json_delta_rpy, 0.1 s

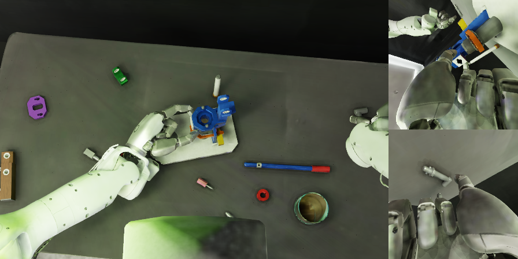R 502 -453 52, 22 5 -97, -22 98 0, 56, tips -57 -57 202, -55 -125 201, -29 -73 101, -9 -77 96, 10 -85 87. L 469 3 109, 17 -95 -26, 98 18 -1, 34, tips -47 75 196, -45 116 195, -23 80 98, -2 81 92, 15 86 84. Camera 175 2 1053, 28 0 -96, 0 -100 0

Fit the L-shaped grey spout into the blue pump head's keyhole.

{"right": {"position": {"x": -1.5, "y": 0.3, "z": -5.2}, "rotation": {"roll": 0.0, "pitch": -0.4, "yaw": 0.0}, "grip": 0.46, "thumb": {"thumb_x": 1.7, "thumb_y": -4.4, "thumb_z": -0.5}, "index": {"index_x": 2.1, "index_y": 4.8, "index_z": -0.5}}, "left": {"position": {"x": -0.7, "y": 4.6, "z": 1.1}, "rotation": {"roll": -0.1, "pitch": -0.3, "yaw": 0.1}, "grip": 0.38}}
